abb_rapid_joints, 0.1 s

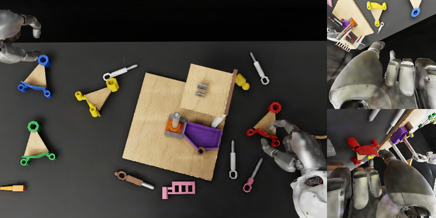R joints 46 -62 -2 91 -71 -49 1, 395 -247 57, 38 59 -71, -84 54 0, 30, tips -50 -75 196, -46 -112 196, -26 -77 96, -8 -80 90, 10 -86 79. L joints 111 -60 -26 73 -80 14 8, 565 331 251, 3 -26 -96, 99 12 0, 30, tips -48 76 194, -46 114 194, -25 79 99, -6 81 93, 14 87 84. Camera 260 33 1030, 20 0 -98, 2 -100 0
T_ROB_R: MoveAbsJ [46.5,-62.1,-1.6,91.3,-71.1,-48.5,1.0], vmax, fine, tool0;
T_ROB_R: g_MoveTo 30.0;
T_ROB_R: Set_thumb [-49.7,-74.6,196.4];
T_ROB_R: Set_index [-45.8,-112.2,196.0];
T_ROB_R: Set_middle [-26.4,-77.1,95.7];
T_ROB_R: Set_ring [-8.3,-80.1,90.2];
T_ROB_R: Set_little [9.9,-86.3,79.1];
T_ROB_L: MoveAbsJ [110.8,-60.2,-25.7,73.2,-80.3,14.2,7.6], vmax, fine, tool0;
T_ROB_L: g_MoveTo 30.1;
T_ROB_L: Set_thumb [-47.8,76.0,194.0];
T_ROB_L: Set_index [-46.0,114.0,194.2];
T_ROB_L: Set_middle [-24.8,79.4,98.6];
T_ROB_L: Set_ring [-5.6,81.1,93.1];
T_ROB_L: Set_little [13.8,86.8,83.6];

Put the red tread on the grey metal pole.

T_ROB_R: MoveAbsJ [43.9,-61.2,2.0,90.6,-73.2,-47.4,0.0], vmax, fine, tool0;
T_ROB_R: g_MoveTo 32.4;
T_ROB_R: Set_thumb [-49.6,-74.9,196.3];
T_ROB_R: Set_index [-45.6,-111.7,195.9];
T_ROB_R: Set_little [9.9,-86.3,79.0];
T_ROB_L: g_MoveTo 32.1;
T_ROB_L: Set_thumb [-47.7,76.3,193.9];
T_ROB_L: Set_index [-45.7,113.3,194.0];
